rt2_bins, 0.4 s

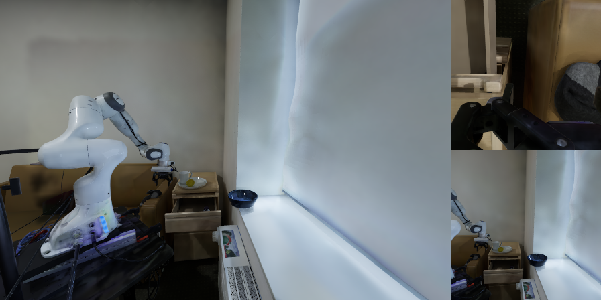R 451 281 258, -4 6 -100, -71 70 7, 88. Camera -118 -785 702, 78 61 -13, 62 -79 2

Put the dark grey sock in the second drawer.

0 123 162 125 129 130 128 0
